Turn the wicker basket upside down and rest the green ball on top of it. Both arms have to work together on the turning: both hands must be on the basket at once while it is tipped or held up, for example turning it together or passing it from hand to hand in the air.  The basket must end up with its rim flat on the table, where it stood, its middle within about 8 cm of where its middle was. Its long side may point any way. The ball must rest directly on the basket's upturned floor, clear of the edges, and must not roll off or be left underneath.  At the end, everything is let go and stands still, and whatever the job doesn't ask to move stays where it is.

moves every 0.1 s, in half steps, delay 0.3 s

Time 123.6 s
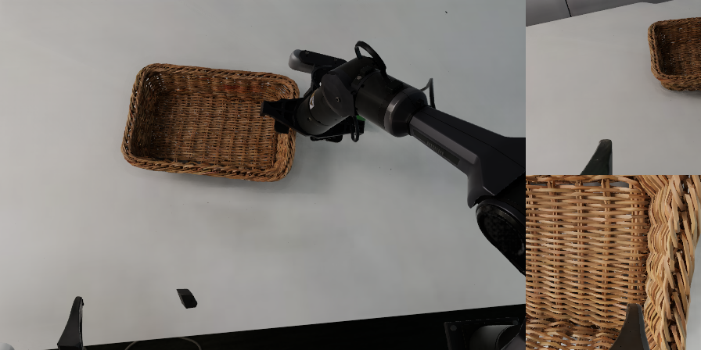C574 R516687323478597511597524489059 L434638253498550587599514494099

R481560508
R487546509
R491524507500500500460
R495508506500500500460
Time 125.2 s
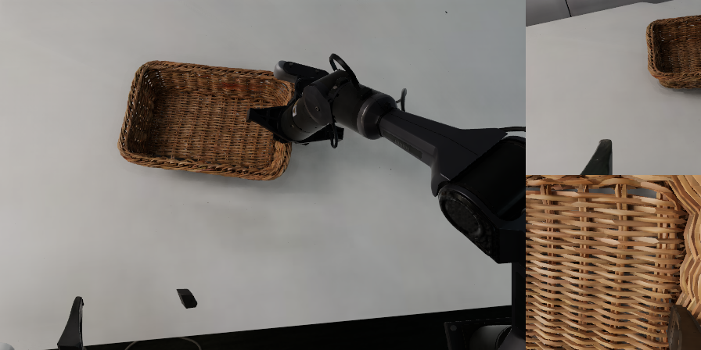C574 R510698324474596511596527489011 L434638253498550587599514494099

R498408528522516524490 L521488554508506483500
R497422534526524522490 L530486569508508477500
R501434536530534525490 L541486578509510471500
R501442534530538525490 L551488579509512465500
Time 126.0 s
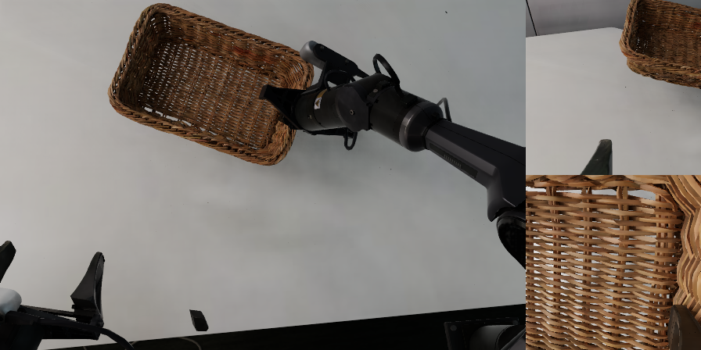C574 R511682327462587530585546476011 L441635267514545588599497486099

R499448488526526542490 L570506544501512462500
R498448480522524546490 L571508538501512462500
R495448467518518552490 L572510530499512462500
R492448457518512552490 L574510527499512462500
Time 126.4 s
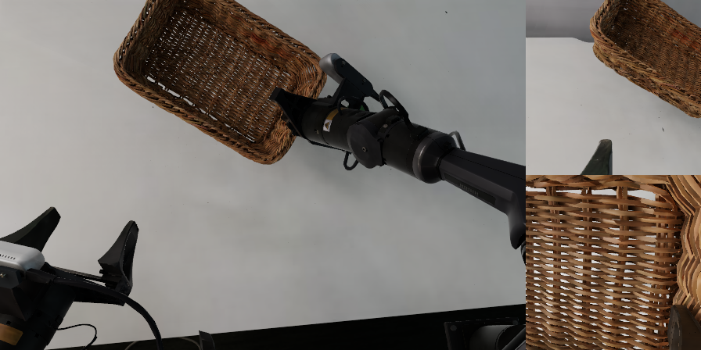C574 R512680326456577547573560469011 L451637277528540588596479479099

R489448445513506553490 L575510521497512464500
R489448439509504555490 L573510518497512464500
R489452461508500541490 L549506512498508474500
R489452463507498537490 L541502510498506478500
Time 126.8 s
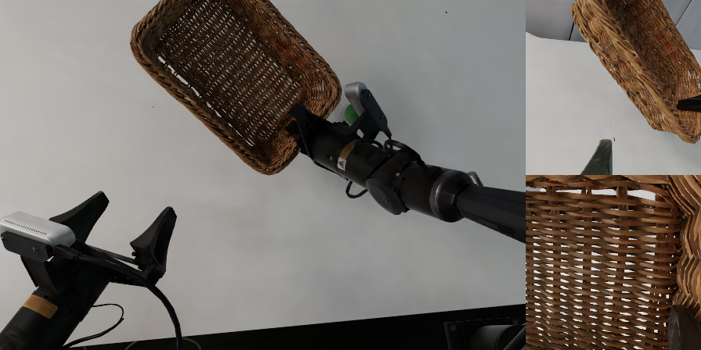C574 R514678318447564556553576464011 L463639281542534584588462472099

R489454465505496533490 L541502508500508482500
R489456461505496533490 L544504506500510482500
R489460469506496527490 L536504505501508486500
R490462473506496525490 L530502505501508488500
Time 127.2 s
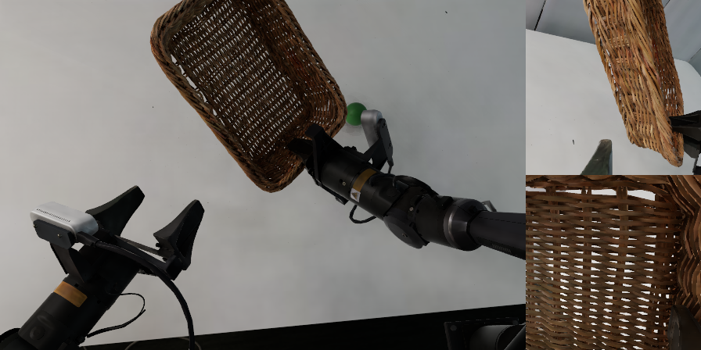C574 R514676310438553558536585461011 L472640283549529582580449470099

R492462479506494521490 L526500506503506492500
R492464479506494519490 L524500506503506494500
R492464481506494519490 L522498506504504496500
R491464483506496519490 L522498506503504494500
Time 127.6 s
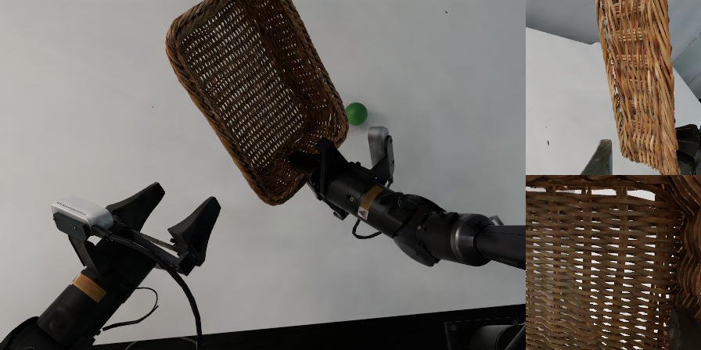C574 R514675305433548557527587458011 L477641284554526580575443467099

R491464483507496517490 L522496506503504494500
R491466483507494517490 L517496508503502494500
R493468489509494513490 L514494505503502494500
R492468495509496511490 L508492505
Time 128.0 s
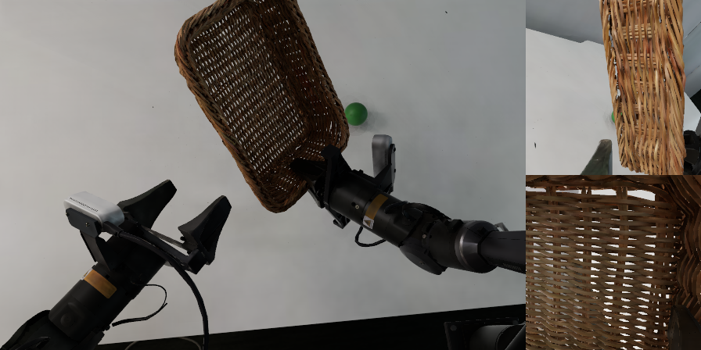C574 R514674302430545555521588457011 L480641285557524579573442465099

R492470499509496509490 L506492505
R492470501509496507490 L504494502
R494470501509496507490 L504494502
R494472501509496507490 L504494502
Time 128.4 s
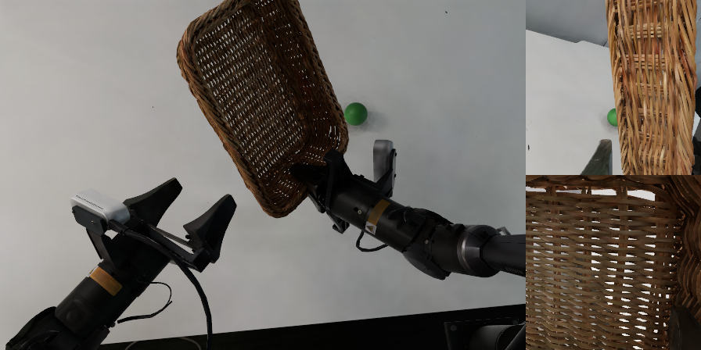C574 R514673300428543554519588456011 L481641286558523578572441464099

R494472501509496507490 L504494502
R494474501509498507490 L504494502
R494474501509498507490 L504494502
R494472503509498507490 L504494502
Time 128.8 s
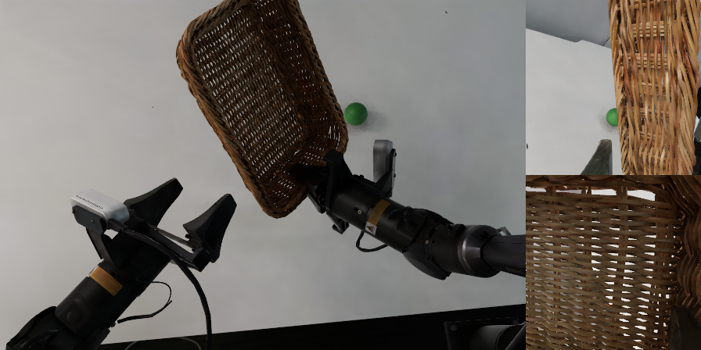C574 R513673300427543554519588456011 L481641286558523578572440465099

R494472503509498507490 L504494502
R494474501509498507490 L504494502
R494474503509498507490 L504494502
R494474503509498507490 L504496502
R494472503509498507490 L504494502
R496474504509498507490 L502500526501504494500
R496474504509498507490 L502502528499506492500
R496474504509498507490 L502506546495512486500
R496474504509498507490 L517510560497516488500
R496474504509498507490 L528504571499516486500
R496474504509498507490 L529502555501512488500
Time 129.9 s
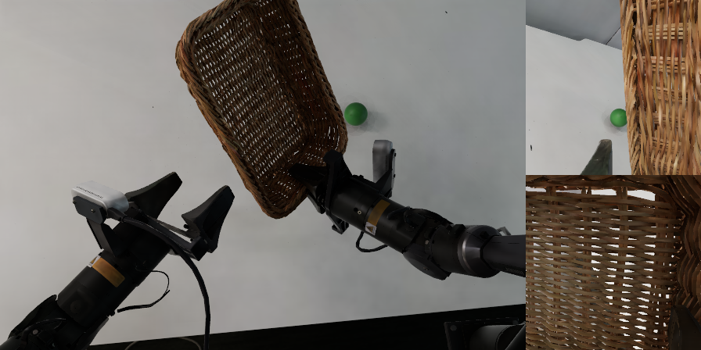C574 R513673299427543554519588456011 L481643289558524578571439465099

R496474504509498507490 L532498545503506492500
R496476504510498505490 L531498539503502494500
R496482502508498503490 L531498537
R498490500 L527498532
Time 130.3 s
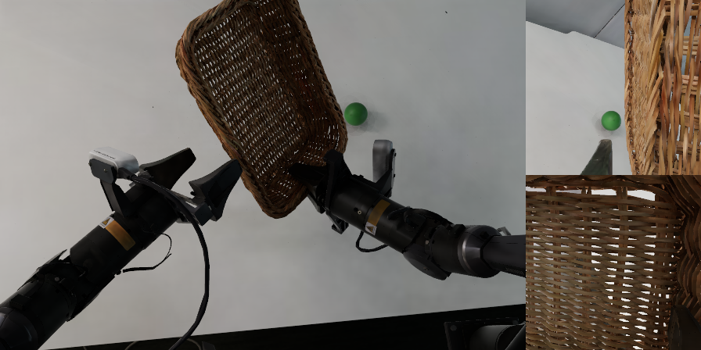C574 R513673300427542554518588457011 L484646298565523573565434463099

R498494500 L522498526
R498494500 L516498523
R498494500 L514498519
R498494500 L514498519
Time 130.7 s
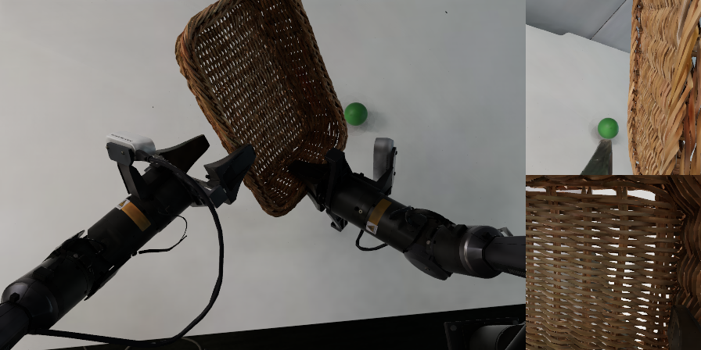C574 R513671300426539555517590459011 L489647304566522572564433462099

R498494500 L515498517
R498494500 L514498519
R498494500 L513496517
R498496500 L509494513502500498460
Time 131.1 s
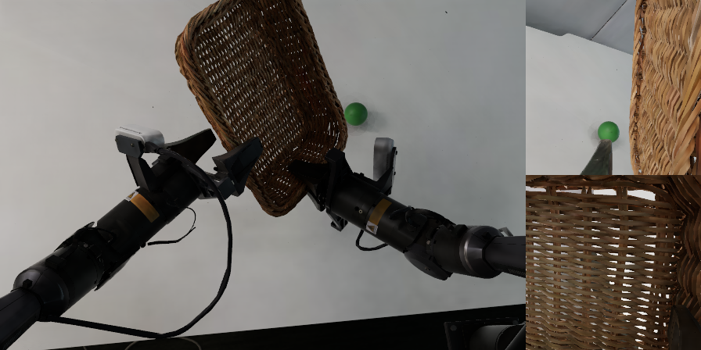C574 R513670300426539555517590459011 L491648306565522572564433462099

R498496500 L507494509502500498460
R498494500 L501500508500498498460
R496490500 L489508513496494500460
R496490500 L487508513496494500460
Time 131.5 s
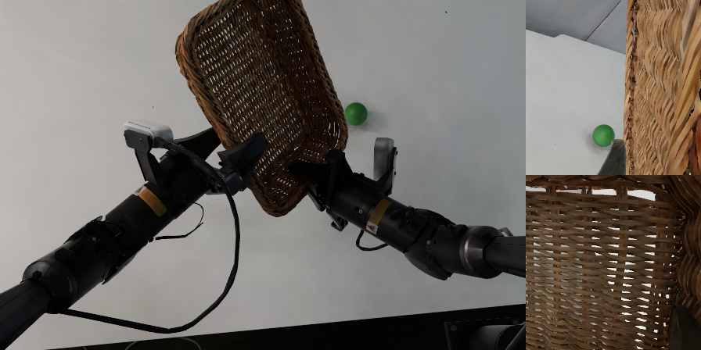C574 R513671300426539555517590459011 L493648307567521572563433461086

R496490500 L487508513496494500460
R496490500 L487508513496494500460
R496490500 L487508513496494500490
R496490500 L487508513496494500490
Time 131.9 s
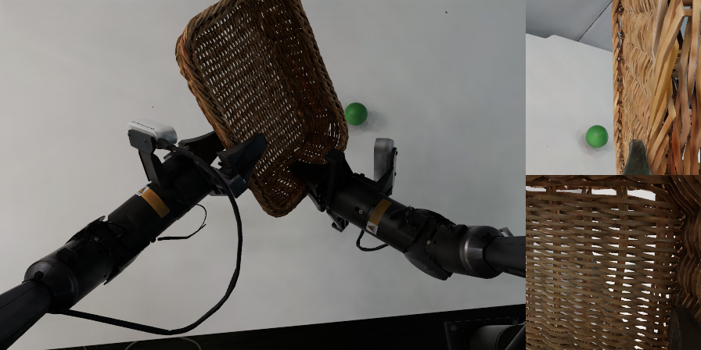C574 R513671300427540555518589459011 L495646306568519571562434458066

R496490500 L489508513496494500490
R496492500 L489508511496494502490
R496492500 L489508511496494502490
R496492500 L489508511496494502490
R496492498 L489508509496494502490
R496492500 L489508509496494502490
R496492500 L489508509496494502490
R496492500 L489510509496494502490
R496492500 L489508509496494502490
R496492500 L489508509496494502490
R496492500 L489508509496494500490
R496492500502498502535 L489508509496494502490
R496494500502498502535 L489508509496494502490
R498500498500498500526 L493506507
R504520498492502495506 L508496497506504503490
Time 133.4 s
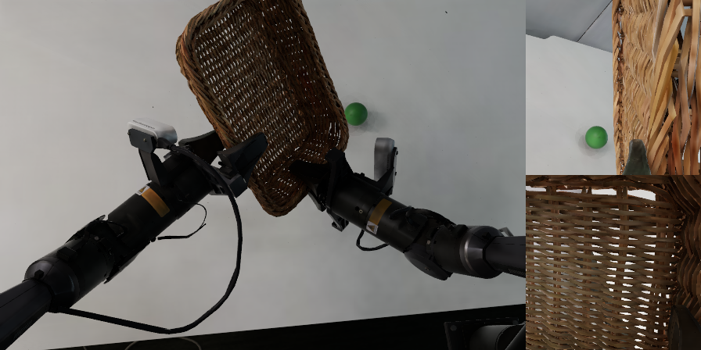C574 R513670300426539555517590459015 L494647307568519571562433459066

R506524499491502493500 L515490491508508503490
R506526499489502493500 L515490491510508503490
R508526499489502493500 L517490489510508503490
R531516485489504493500 L517488489519512514490
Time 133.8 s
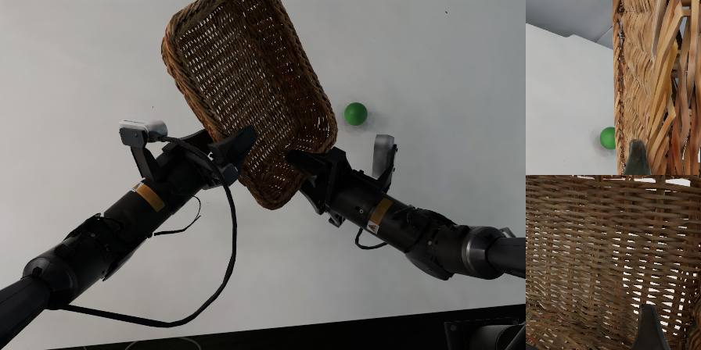C574 R512667300424533556514592464044 L491649309564523574564431467066

R557506471489504493500 L517488489528514523490
R565504466489506493500 L517488487532516529490
R573514496485514489500 L517490487541518540490
R578534529481524482500 L519486488548520544490
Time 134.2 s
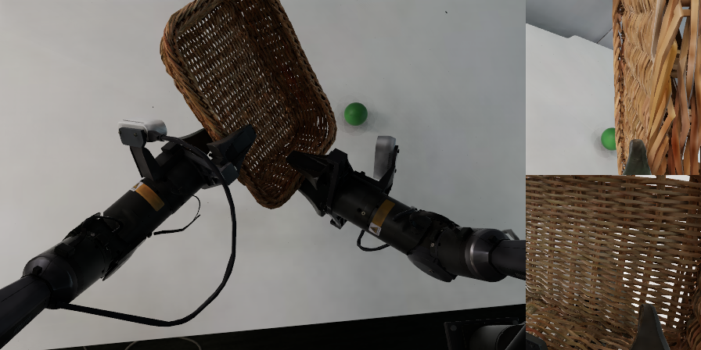C574 R513666299424533555515593465045 L491649310563523574564432466066

R583556543476528478500 L521474486552522543490
R582570551472530475500 L523468486558524545490
R577572559472532475500 L523468486560526549490
R574570567472532475500 L523468486564528554490
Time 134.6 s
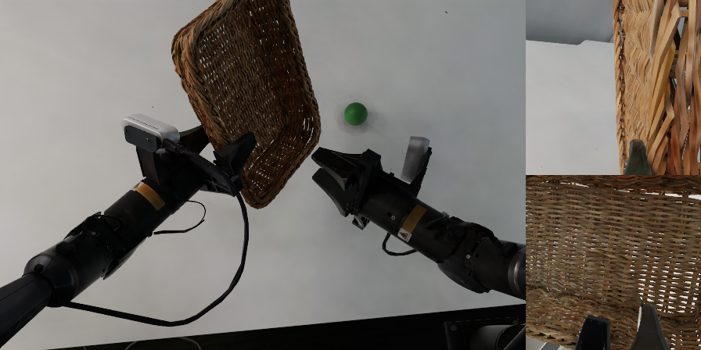C574 R522659300426530561511594468045 L490652310562526574575454453066

R574570567470532475506 L523468486565528556490
R579576565468532473506 L523464488567528556490
R581580563466532473500 L523462488570528554490
R563574540468524479500 L523460488551522535490
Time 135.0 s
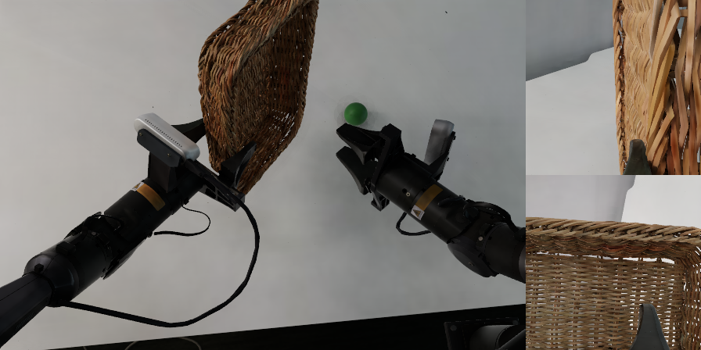C574 R531661310437536569512592463046 L490653309562527573577491437066

R565574536468526479505 L525458488551522535490
R571576540464528479505 L525460488555524537490
R582578549462530477500 L523458490564526548490
R588580552458532476505 L523458490560526545490
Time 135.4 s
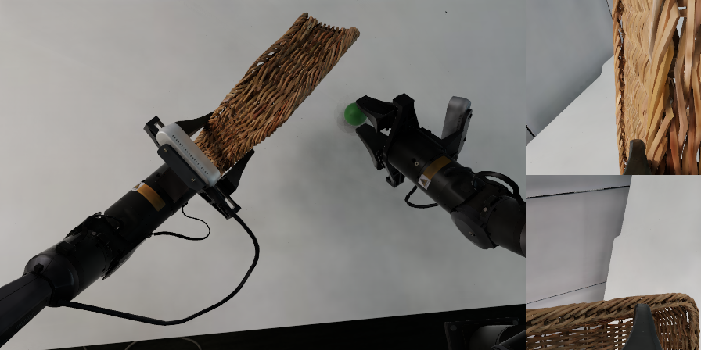C574 R539664320449543574515589458051 L490653309563528573566531432066

R590582548456530476505 L525458488557524539490
R583582537456528476500 L525458488550522530490
R583584535450528476505 L523462492546520530490
R583586533444526473505 L518466496542518530490
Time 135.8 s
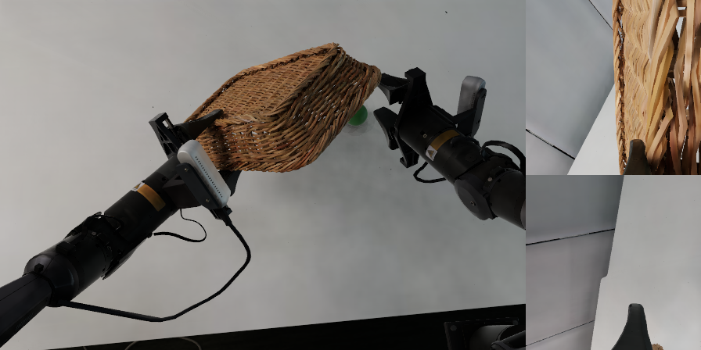C574 R548667331462552576517585450058 L490654309563528573546562437066

R569578516450524480500 L521466494532514519490
R560578505446520479505 L514480503528510523490
R552578501440518479505 L507490511526508528490
R536580497434512478505 L498508520523504536490
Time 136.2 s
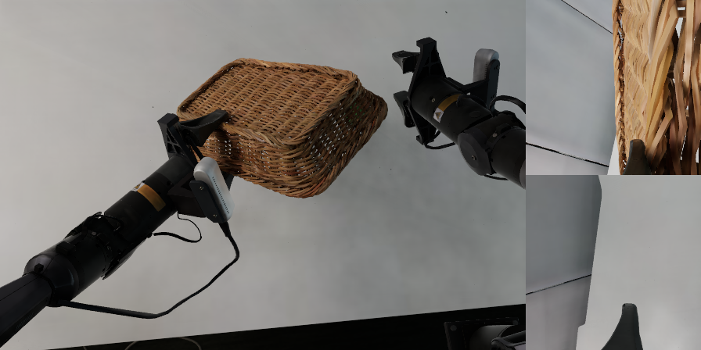C574 R557671341476565572520576438064 L489654309563529572525580446066

R523580484429510480500 L494522526519502540490
R501578466429502480500 L489530533513500539490
R486574453429498482500 L487534537509498539490
R489566447443498487500 L498514528510500525490
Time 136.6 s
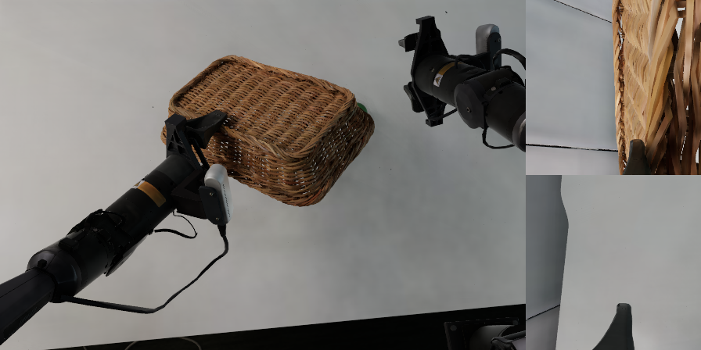C574 R561675348486579559524561424070 L486660311557537573507587451066

R479562438445496487500 L497516530506498523490
R470560433443494487500 L495520536504494520490
R472556435447496487500 L499512532505496516490
R466554427447494487500 L499514532501494514490
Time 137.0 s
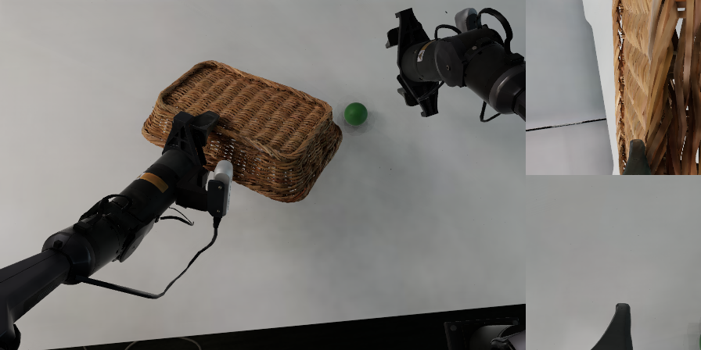C574 R558678348491590542531543415070 L481670315546550574489585449066

R461554420445490485500 L501514532501492512490
R463554420447490485500 L501514532501492512534
R467550419451490486500 L502518526499492510534
R488544431459498488500 L503530508497496506527
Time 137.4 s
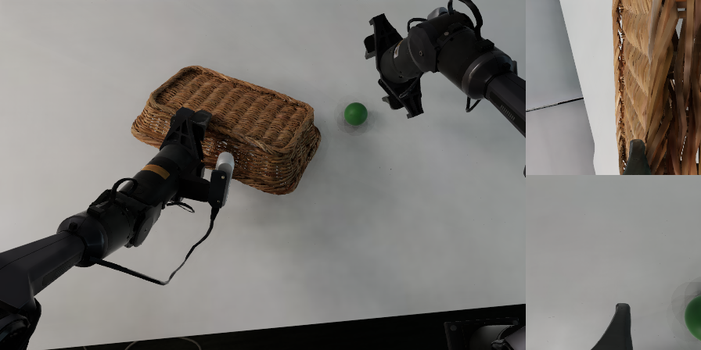C574 R551681345493596528539529413070 L477678319535559573481580444066

R505536442467504489500 L508534497500502504507
R516532451471508491500 L511536485504504502500
R520530454473508492500 L510542475508506501500
R520530456475508492500 L507544466508506499500
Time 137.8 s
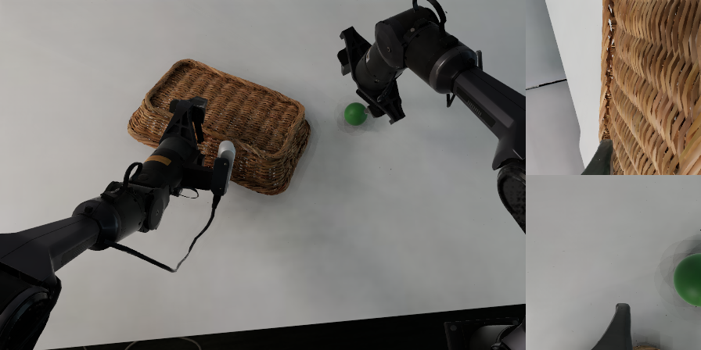C574 R542684340495599515549516414070 L473684323525565572480576439098

R520530454475508492500 L511542463508506497500
R520530454475508492500 L515528467510508497500
R520532454473508492500 L519514470510510497500
R520530452473508492500 L517496465510510497500
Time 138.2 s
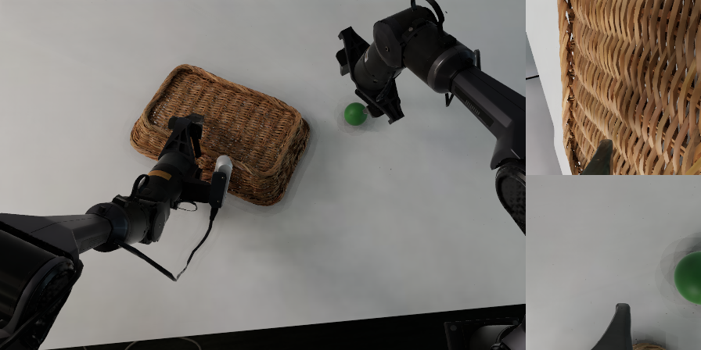C574 R542684340495599515549516414070 L470694319522566572480575437098

R520530454473508492500 L512496453506510499500
R520532454475508492500 L507478438502510498500
R520530454475508492500 L504458430502510498500
R520532454473508492500 L503430444502508498500
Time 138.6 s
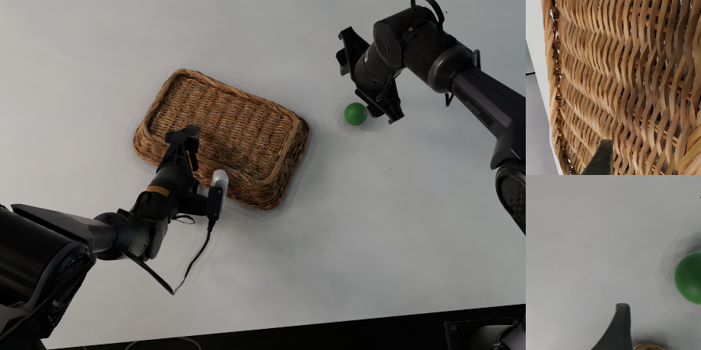C574 R542684340495599515549516414070 L469697316522563574481578440098

R520532452473508492500 L505410466506506497500
R520530454473508492500 L502402478506504497500
R520530454475508492500 L504432482504504498500
R520530454475508492500 L490440481506500497500
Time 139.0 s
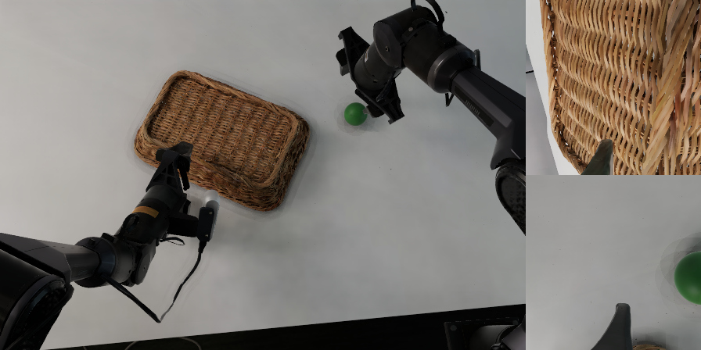C574 R542684340495599515549516414070 L467691307523564574480577439098

R520532454475508492500 L473438482508496495500
R520532454473508492500 L459426482511492493500
R520532452473508492500 L471444485508494495500
R522532452473510492500 L470446479508494497500
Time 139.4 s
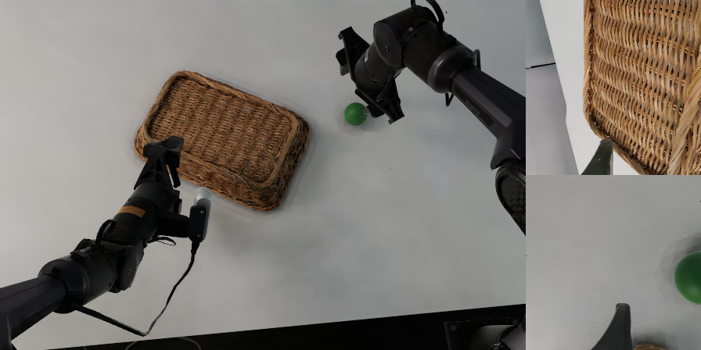C574 R542684340495599515549516414070 L464680305523562575483578440098

R520532454473510492500 L464444475510492497500
R520532454473508492500 L456440472512490495500
R520530454475510492500 L466452475510494495500
R520530454475510492500 L474460474510496497500
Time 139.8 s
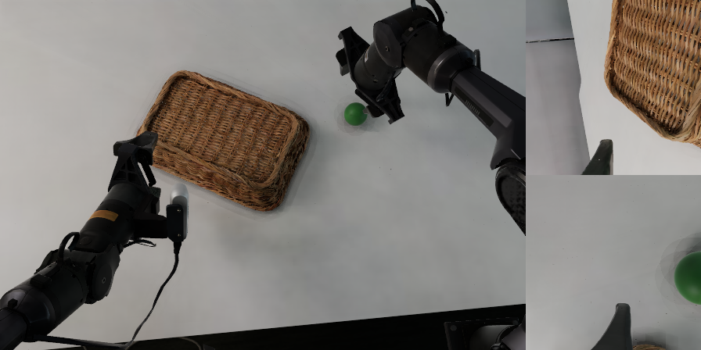C574 R542684340495599515549516414070 L457671304519559579490581442098

R520530454475510492500 L482466474510498497500
R520530454473508492500 L486468477510498499500
R520532452473508492500 L488474481508498499500
R520528456475508492500 L491476483508500501500
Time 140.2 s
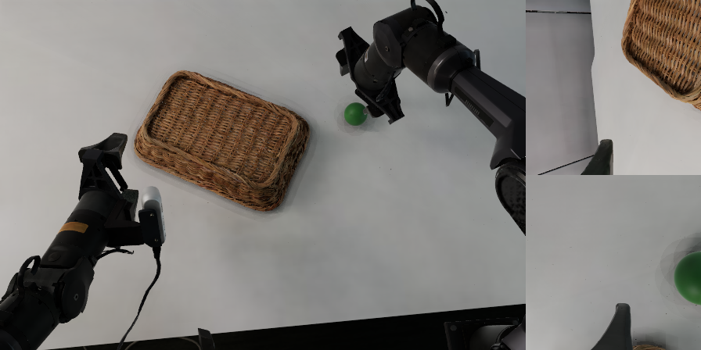C574 R542684340495599515549516414070 L450665301515555582497583444098

R517522461479508492500 L493480485508500501500
R517522463479508492500 L495482486508502501500
R517522463478508494500 L497482486506502499500
R515522463480508494500 L497482486506500499500
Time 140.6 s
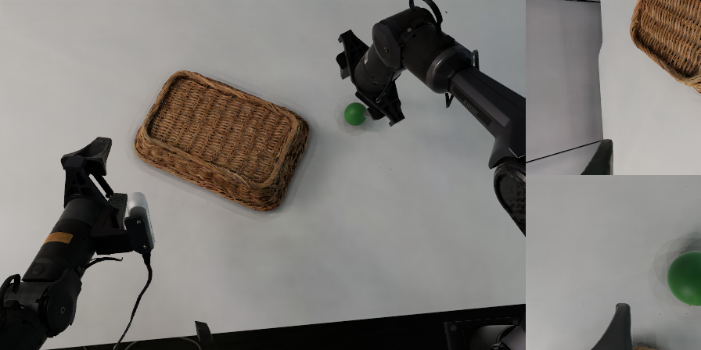C574 R542685339496599513549513414070 L446661298512553584500585447098

R515520465480506494500 L501484488506502501500
R517520465480506494500 L503486492506504503500
R517520463480506494500 L506490495506504501500
R517520465480508494500 L508492495506504501500
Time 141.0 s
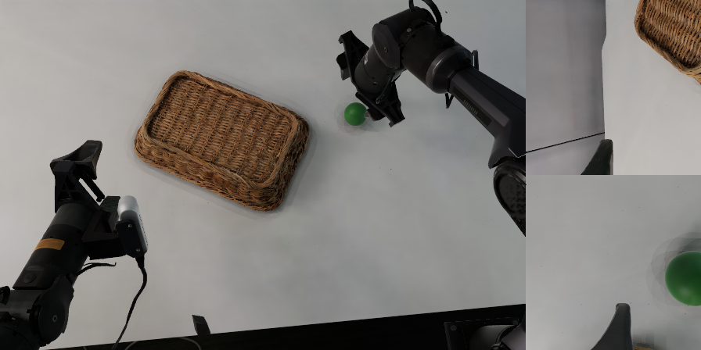C574 R542686339496599512549513414070 L444659297511552585502585448098

R517520465480508494500 L510490497506506501500
R517520463480508494500 L510490497506506503500
R517520465480506494500 L510488497506506503500
R517520465480506494500 L510488497508506503500
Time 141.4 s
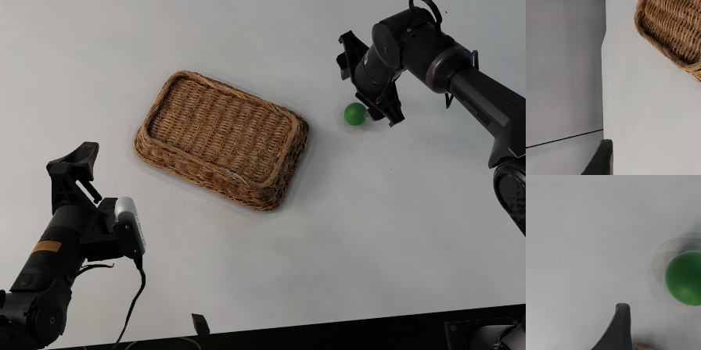C574 R542686339496599512549513414070 L443659296510552585503585447098

R517520463481508492500 L510488497508506503500
R517520463481508492500 L510488499506506501500
R517520465480508494500 L510488499506506501500
R515520465480506494500 L510488499506504501500
